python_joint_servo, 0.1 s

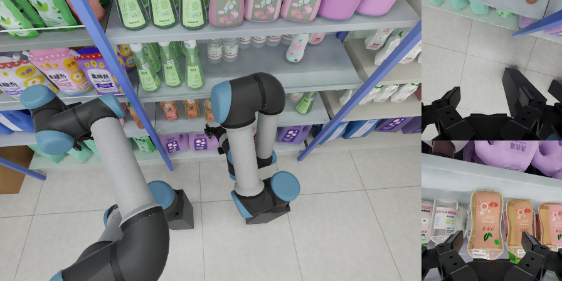R joints -165 -54 158 -259 -89 180, 371 -6 110, 87 25 -43, -28 96 0, 85. L joints -155 -120 117 -86 -89 11, 189 490 301, -2 0 -100, 25 -97 -1, 85. Camera -199 38 1029, 45 -1 -89, -7 -100 -2
right.servo_j([-2.874, -0.937, 2.752, -4.517, -1.557, 3.138])
right.gripper.move(0.085)
left.servo_j([-2.704, -2.097, 2.048, -1.505, -1.561, 0.189])
left.gripper.move(0.085)

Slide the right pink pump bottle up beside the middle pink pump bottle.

finish()
